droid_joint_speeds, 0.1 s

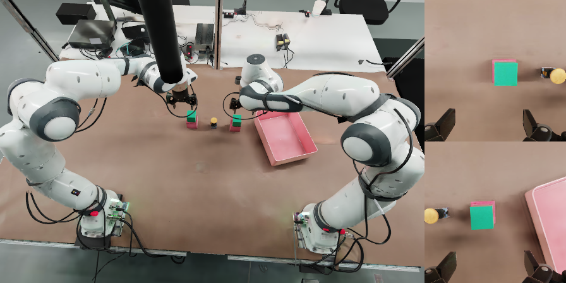R joints 22 13 17 -113 -5 125 42, 466 -151 211, 0 0 -100, 1 -100 0, 85. L joints -20 13 -19 -113 5 127 -42, 474 163 212, -1 0 -100, 2 -100 0, 85. Camera -174 -23 1133, 45 2 -89, 6 -100 1

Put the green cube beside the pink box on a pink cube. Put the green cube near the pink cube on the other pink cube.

[0.00, 0.00, 0.00, 0.00, 0.00, 0.00, 0.00, 0.00, 0.02, -0.03, 0.00, -0.06, -0.02, 0.03, 0.02, 0.00]
